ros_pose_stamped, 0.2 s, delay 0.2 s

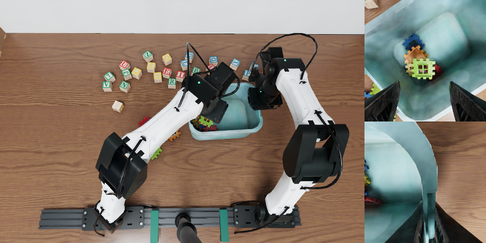R 364 -244 103, -1 1 -100, 6 -100 -1, 13. L 333 -68 152, 22 -21 -95, -50 -86 8, 65. Camera 20 37 893, 35 -2 -94, -1 -100 2
right_pose: {position: {x: 0.3635, y: -0.2444, z: 0.1032}, orientation: {x: -0.999, y: -0.030, z: 0.007, w: 0.006}}
right_gripper: {position: 0.0129}
left_pose: {position: {x: 0.3329, y: -0.0675, z: 0.1521}, orientation: {x: 0.956, y: -0.250, z: 0.133, w: 0.076}}
left_gripper: {position: 0.0648}

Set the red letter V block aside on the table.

right_pose: {position: {x: 0.3633, y: -0.2443, z: 0.1033}, orientation: {x: -0.999, y: -0.030, z: 0.008, w: 0.006}}
right_gripper: {position: 0.0057}
left_pose: {position: {x: 0.3156, y: 0.0427, z: 0.1711}, orientation: {x: 0.991, y: -0.011, z: 0.089, w: 0.101}}
left_gripper: {position: 0.0660}
